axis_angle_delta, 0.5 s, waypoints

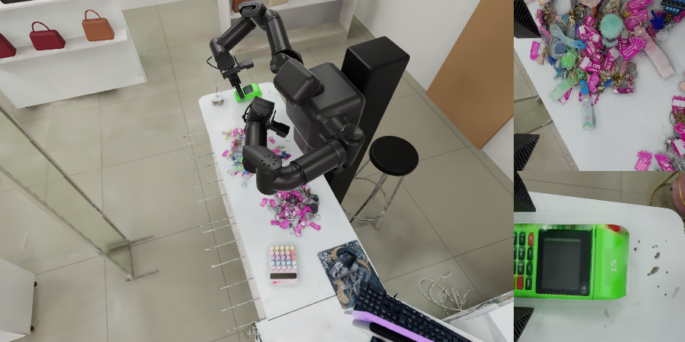R 72 -579 17, -27 2 -96, 10 99 0, 100. L 237 -93 155, 25 -8 -96, 60 79 9, 103. Camera 543 694 1226, -23 -51 -83, -91 41 0

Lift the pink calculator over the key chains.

right position: 2.1 -0.2 6.9; rotation: 0.56 -0.77 -0.32 0.5; gripper: 9.9
left position: 0.0 0.0 0.0; gripper: 10.3
